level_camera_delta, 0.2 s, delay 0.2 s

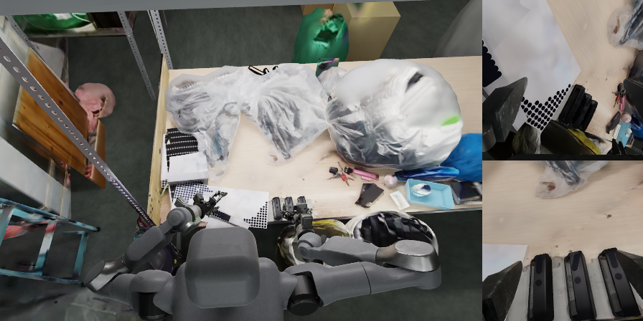R 252 1244 498, -5 59 81, 100 0 7, 87. L -81 1230 510, 50 67 55, 45 -75 49, 87. Camera 1395, 0 86 51, 100 0 0

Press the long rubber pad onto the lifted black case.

done
